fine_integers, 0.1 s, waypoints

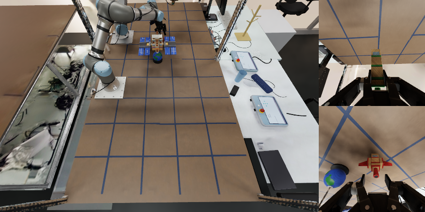R 472 198 126, 35 -35 -87, 71 71 0, 57. L 591 630 294, 2 71 -71, -100 3 0, 32. Camera 434 -1131 991, -1 49 -87, 100 -1 -1
47235,19835,12641,10130,24479,-2728,5732,59075,62954,29405,-17284,17828,7186,3173

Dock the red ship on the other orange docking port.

47636,20033,11441,10249,24539,-2806,5706,59052,62994,29433,-17318,17796,7161,0
